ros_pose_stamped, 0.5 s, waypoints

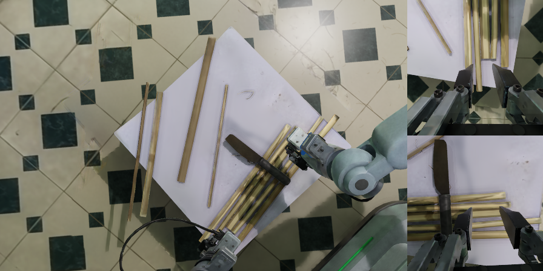R 406 -91 118, 34 4 -94, 12 -99 1, 36. L 366 208 130, 3 -34 -94, -99 -11 0, 24. Camera 555 93 1407, 3 -3 -100, -71 -70 0
right_pose: {position: {x: 0.4064, y: -0.0908, z: 0.1185}, orientation: {x: -0.983, y: -0.059, z: -0.172, w: 0.008}}
right_gripper: {position: 0.0360}
left_pose: {position: {x: 0.3661, y: 0.2080, z: 0.1300}, orientation: {x: 0.733, y: -0.657, z: 0.129, w: 0.119}}
left_gripper: {position: 0.0237}

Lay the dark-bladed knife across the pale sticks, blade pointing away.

right_pose: {position: {x: 0.4092, y: -0.1074, z: 0.1266}, orientation: {x: -0.983, y: -0.059, z: -0.174, w: 0.009}}
right_gripper: {position: 0.0362}
left_pose: {position: {x: 0.3659, y: 0.2079, z: 0.1298}, orientation: {x: 0.733, y: -0.657, z: 0.129, w: 0.118}}
left_gripper: {position: 0.0226}
